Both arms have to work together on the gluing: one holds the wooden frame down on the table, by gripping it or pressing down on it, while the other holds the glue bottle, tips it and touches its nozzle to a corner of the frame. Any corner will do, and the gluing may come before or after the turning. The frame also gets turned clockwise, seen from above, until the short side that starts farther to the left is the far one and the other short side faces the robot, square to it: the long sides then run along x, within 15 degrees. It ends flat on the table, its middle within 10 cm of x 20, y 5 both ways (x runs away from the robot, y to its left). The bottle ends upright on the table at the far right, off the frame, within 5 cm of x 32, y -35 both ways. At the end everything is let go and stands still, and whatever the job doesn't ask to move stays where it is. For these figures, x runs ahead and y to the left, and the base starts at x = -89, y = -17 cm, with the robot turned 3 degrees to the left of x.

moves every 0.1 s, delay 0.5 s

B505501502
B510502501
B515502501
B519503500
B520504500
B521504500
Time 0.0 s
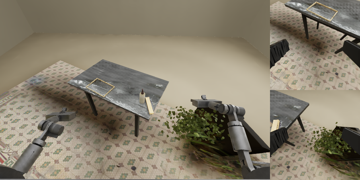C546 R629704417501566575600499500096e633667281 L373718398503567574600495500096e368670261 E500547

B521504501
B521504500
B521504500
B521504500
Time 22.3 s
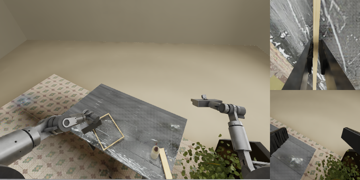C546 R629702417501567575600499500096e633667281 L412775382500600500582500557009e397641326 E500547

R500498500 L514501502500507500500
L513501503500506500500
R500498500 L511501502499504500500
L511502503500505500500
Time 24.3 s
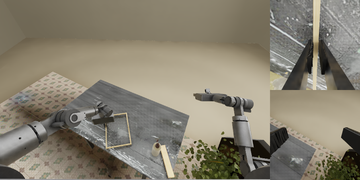C546 R629686417501567575600499500096e633665285 L439758387500600500599500516009e412631330 E500547

R500497500 L509503500499503500500
R500497500 L509503502499504500500
R500497500 L508503501500504500500
R500497500 L507503501
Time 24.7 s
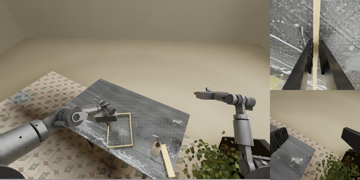C546 R629682417501566575600499500096e633665287 L445754388500600501600500509009e415629331 E500547

R500496499 L506502500500502500500
R500496500 L506502501500503500500
R500496500 L506502500
L505502501500502500500
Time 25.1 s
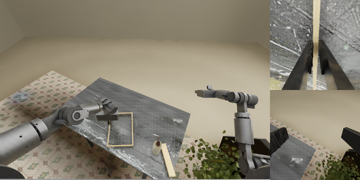C546 R629678417501566575600499500096e633665289 L448751389500600500600500503009e417627331 E500547

R500498499 L504502500
L504502500499501500500
R500498500 L502502499
L501503501
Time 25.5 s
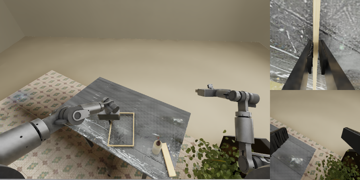C546 R629675417501566575600499500096e633664290 L451749389500600501600500499009e419626331 E500547

R500498500 L501503500500501500500
R500498500 L501504499
L501504499
L501504500
